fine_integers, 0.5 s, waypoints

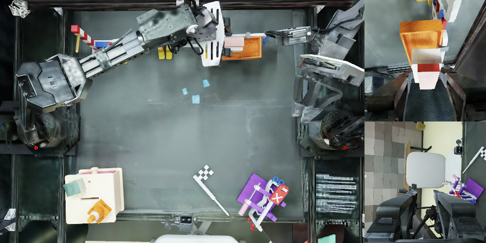R 34 -227 374, -86 41 -30, 34 3 -94, 26. L 239 -119 181, 8 -48 -87, 100 2 9, 36. Camera 8 -8 853, 2 3 -100, 0 -100 -3
3365,-22702,37405,-15340,-11688,6528,2553,23865,-11932,18130,19115,18989,-4016,3632

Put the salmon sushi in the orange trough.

3358,-22709,37402,-15355,-11697,6533,2552,23416,-13220,19821,18703,18740,-4137,0
